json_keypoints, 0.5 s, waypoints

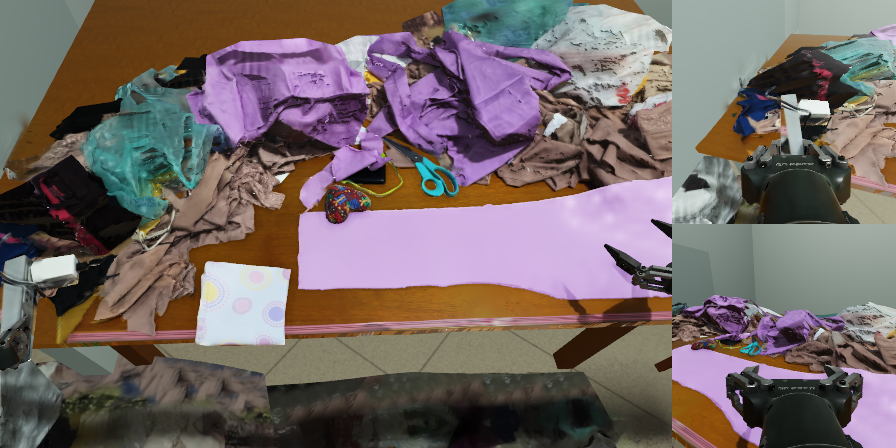R 427 -354 126, 95 22 -23, 23 -97 2, 102. L 511 612 92, 81 3 -59, 4 -100 0, 31. Camera 158 198 709, 55 -13 -82, -23 -97 0
{"right": {"points": [313.0, -381.2, 153.9, 412.3, -295.2, 124.5, 440.7, -413.6, 126.8]}, "left": {"points": [414.0, 608.4, 162.6, 512.2, 586.8, 92.3, 510.1, 637.7, 92.2]}}

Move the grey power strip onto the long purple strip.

{"left": {"points": [414.4, 607.2, 169.6, 512.8, 600.4, 100.6, 512.2, 620.4, 100.5]}}
